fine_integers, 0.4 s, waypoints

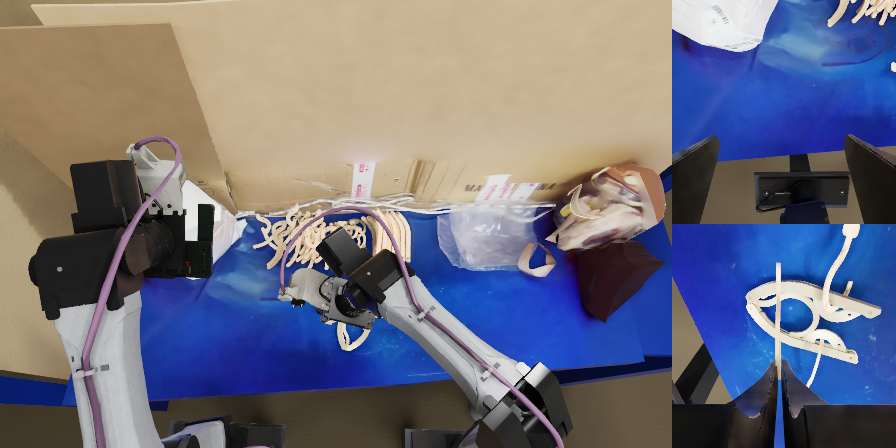R 231 -2 112, -5 29 -95, 99 -11 -8, 2. L 273 273 314, 51 0 -86, -1 -100 0, 87. Camera 55 35 921, 42 0 -91, 3 -100 1
23126,-168,11166,-21608,-19011,-2358,219,27303,27294,31370,30292,-121,8276,8700

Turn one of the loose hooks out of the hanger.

23214,-162,11365,-21747,-19017,-2575,0,27309,27295,31378,30291,-122,8283,8700
